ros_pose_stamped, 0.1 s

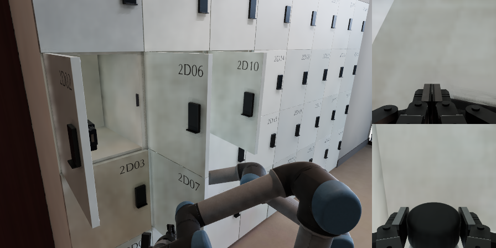R 818 271 200, 98 0 -21, 0 -100 0, 41. L 286 497 203, 60 -67 -43, 29 -32 90, 1. Camera -333 959 888, 73 -62 -30, -65 -76 0
right_pose: {position: {x: 0.8178, y: 0.2708, z: 0.2003}, orientation: {x: -0.776, y: 0.000, z: -0.630, w: 0.001}}
right_gripper: {position: 0.0412}
left_pose: {position: {x: 0.2857, y: 0.4966, z: 0.2033}, orientation: {x: 0.789, y: 0.302, z: 0.191, w: 0.501}}
left_gripper: {position: 0.0012}

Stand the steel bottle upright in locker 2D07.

right_pose: {position: {x: 0.8182, y: 0.2690, z: 0.1963}, orientation: {x: -0.777, y: 0.000, z: -0.630, w: -0.001}}
right_gripper: {position: 0.0009}
left_pose: {position: {x: 0.2856, y: 0.4965, z: 0.2033}, orientation: {x: 0.789, y: 0.302, z: 0.191, w: 0.501}}
left_gripper: {position: 0.0000}
